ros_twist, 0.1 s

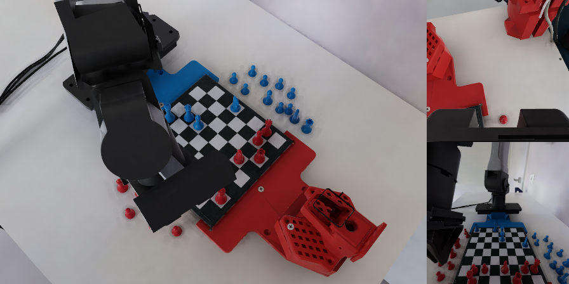R 238 -124 60, 56 -15 -81, -24 -97 1, 12. Camera 377 -208 560, -30 34 -89, 75 66 0

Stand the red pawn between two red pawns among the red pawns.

twist: {linear: {x: -0.069, y: 0.231, z: -0.080}, angular: {x: 0.11, y: 0.20, z: 0.68}}
gripper: {position: 0.013}
